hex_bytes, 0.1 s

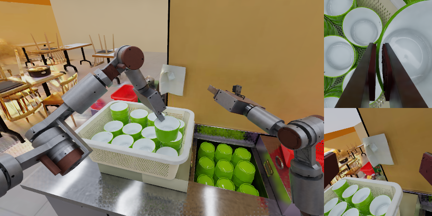R 235 254 585, -32 -2 95, 88 37 30, 84. L -4 376 568, 42 90 11, 50 -13 -86, 5. Base. Camera 751, 0 50 87, 100 0 0

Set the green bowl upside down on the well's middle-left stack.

86870E7918FE85A8B9000800800800800800800FFF800800800
